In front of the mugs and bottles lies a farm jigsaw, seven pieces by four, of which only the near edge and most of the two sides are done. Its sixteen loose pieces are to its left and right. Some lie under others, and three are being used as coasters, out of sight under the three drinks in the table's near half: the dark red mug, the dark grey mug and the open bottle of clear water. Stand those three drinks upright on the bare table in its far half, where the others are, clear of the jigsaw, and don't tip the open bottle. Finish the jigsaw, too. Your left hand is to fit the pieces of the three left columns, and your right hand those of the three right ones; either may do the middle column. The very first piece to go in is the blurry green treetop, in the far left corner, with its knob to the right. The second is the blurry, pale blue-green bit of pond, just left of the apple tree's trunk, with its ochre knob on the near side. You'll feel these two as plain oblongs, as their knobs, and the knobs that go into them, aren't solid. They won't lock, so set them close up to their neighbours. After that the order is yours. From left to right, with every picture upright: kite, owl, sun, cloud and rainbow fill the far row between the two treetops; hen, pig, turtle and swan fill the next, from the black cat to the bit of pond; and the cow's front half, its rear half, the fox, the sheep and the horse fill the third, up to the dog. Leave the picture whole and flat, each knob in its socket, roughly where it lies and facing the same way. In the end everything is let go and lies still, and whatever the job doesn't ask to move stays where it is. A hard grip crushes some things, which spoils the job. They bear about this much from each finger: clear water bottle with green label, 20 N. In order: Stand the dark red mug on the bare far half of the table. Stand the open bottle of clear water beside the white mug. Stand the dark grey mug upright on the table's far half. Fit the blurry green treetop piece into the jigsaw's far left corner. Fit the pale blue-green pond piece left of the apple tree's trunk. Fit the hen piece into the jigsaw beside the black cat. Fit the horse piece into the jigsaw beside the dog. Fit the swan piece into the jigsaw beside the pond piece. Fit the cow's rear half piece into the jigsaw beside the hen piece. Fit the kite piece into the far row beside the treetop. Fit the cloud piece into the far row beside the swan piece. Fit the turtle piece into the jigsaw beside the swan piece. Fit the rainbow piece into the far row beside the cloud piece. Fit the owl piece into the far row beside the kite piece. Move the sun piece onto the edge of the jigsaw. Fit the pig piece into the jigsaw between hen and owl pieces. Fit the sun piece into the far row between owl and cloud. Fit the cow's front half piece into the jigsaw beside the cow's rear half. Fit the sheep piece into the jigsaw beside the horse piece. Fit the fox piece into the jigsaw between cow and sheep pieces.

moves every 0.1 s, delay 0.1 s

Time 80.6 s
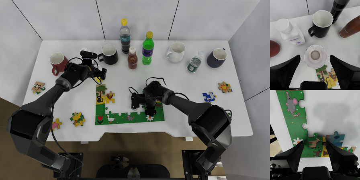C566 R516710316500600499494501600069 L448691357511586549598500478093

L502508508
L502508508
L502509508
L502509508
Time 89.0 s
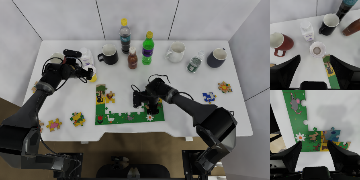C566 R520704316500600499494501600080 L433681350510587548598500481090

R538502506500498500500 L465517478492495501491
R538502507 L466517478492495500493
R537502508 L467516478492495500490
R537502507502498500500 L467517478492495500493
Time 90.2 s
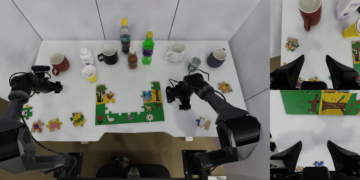C566 R559704322501600498490503599080 L395691331498596529600502501067

R537501506 L469520477490494498500
R538501506501498499500 L469521477490494497500
R538500506 L469521478490495497500
R538500507 L467519479491495498500
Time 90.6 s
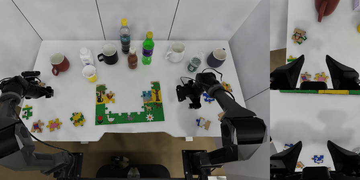C566 R571704323501600498489503599080 L383695323498598521600501508067

R539500509 L467517481492495498500
R539501509501498499500 L466517480491495498500
R539504507 L466517480491496498500
R537506506 L468517480491496498500
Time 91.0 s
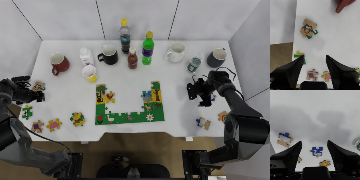C566 R582703326501600500488500599080 L373698319497599515599500514067

R526506504 L479514484493498498500
R521507503499498500500 L482513486494498498500
R519508503 L484513488494498498500
R519508503 L484513488494498498500
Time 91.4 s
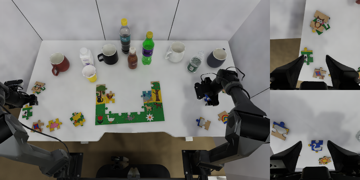C566 R590704327501600500487501599080 L365701314498599510598501518067

R517508504 L487513489495498498500
R513508504 L490513491495498498500
R511509503 L493513492495499498500
R510509503 L494512493495499498500
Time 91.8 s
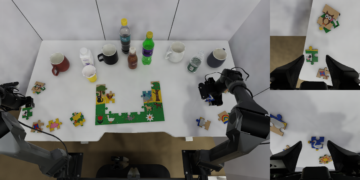C566 R595706327501600498486502599080 L360703312498600506598501521067

R509509504 L495512493495499498500
R509509504 L495512493496498498500
R509508505 L495512493496498498500
R507507504 L497510494496498498500
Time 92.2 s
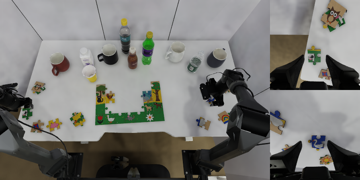C566 R597707327501600498486502599080 L358705311498600504598501522067

R505506504 L499509496497499498500
R504505504 L501507496497499498500
R503504503 L502507496498500498500
R503504503 L502507496498500498500
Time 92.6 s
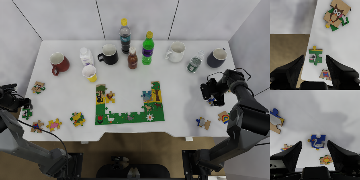C566 R598708328501600498486502599080 L357706310498600503597501523067

R503504503 L502507497498500498500
R502503503 L502506497
R501502502 L502504498
L502502498
L501501499
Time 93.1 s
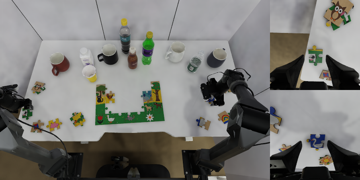C566 R599709328501600498486502599080 L357707310500600501597500523067

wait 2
R501503500 L501504498
R501506500501501499500 L501507498499499499500
R501508501 L501509498
R500509500501502499500 L500510499
R500510498 L500509499
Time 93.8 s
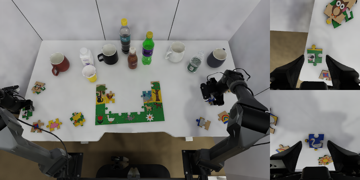C566 R599710330502600501486499599080 L358709308502600499597498523067

R500510497500502500500 L499509500
R499507496 L498506501
R499505496 L498503502
R499503496 L497501502
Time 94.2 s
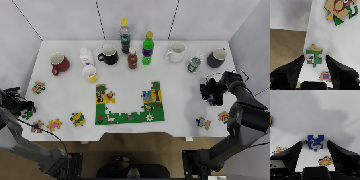C566 R599712330502600502487499599080 L359711308502600499597498523067

R499503496 L497501502
R499503496 L497501502
R499503496 L497501502
R499502496 L498501502
R500501497 L499501501
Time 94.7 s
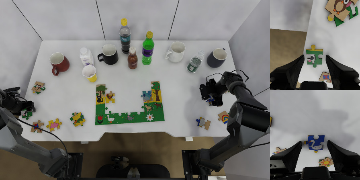C566 R599712330502600502488499599080 L358711308501600500597499523067

R499501497
R499501497
R499501498
R499501498
R499501498
R499501498
R499501499500500500478 L500501500500500500476
R500501499500500500478 L500501500500500500476
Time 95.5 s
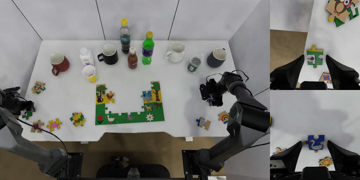C566 R599712329502600501488499599075 L358711308501600500597499523061

R500501501500500500489 L501501499500500499488
R500500504501500500495 L501501500500500499494
R500500504501500500495 L500501499499499500494
R500500504501500500495 L500501499499499500495
R500500504501500500505 L500501499499500500505
R500500504
R500488504 L501488500
R500475504 L501476500
R500476505 L501477500
